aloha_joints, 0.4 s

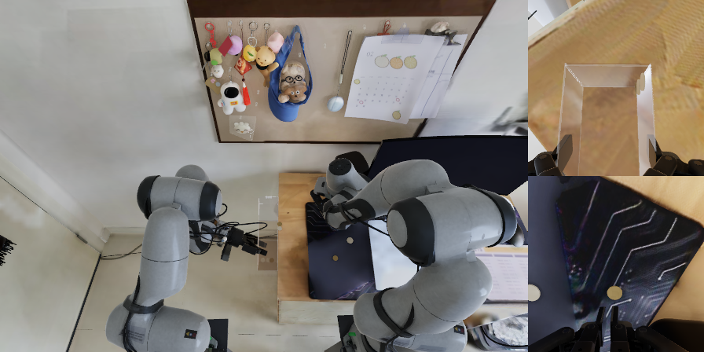R joints -14 8 21 -146 -31 153 -78, 453 -259 51, 6 -16 -98, 93 37 0, 10. L joints -11 52 5 -123 -79 101 -54, 351 40 -73, -30 -91 -29, 69 1 -72, 81. Camera -116 24 1159, 56 1 -83, -2 -100 -3
[-0.194, 0.901, 0.094, -2.141, -1.374, 1.764, -0.946, 0.91, -0.241, 0.141, 0.358, -2.556, -0.540, 2.668, -1.357, 0.11]

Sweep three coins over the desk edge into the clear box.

[-0.194, 0.901, 0.094, -2.141, -1.374, 1.764, -0.946, 0.47, -0.245, 0.207, 0.344, -2.526, -0.612, 2.691, -1.300, 0.11]
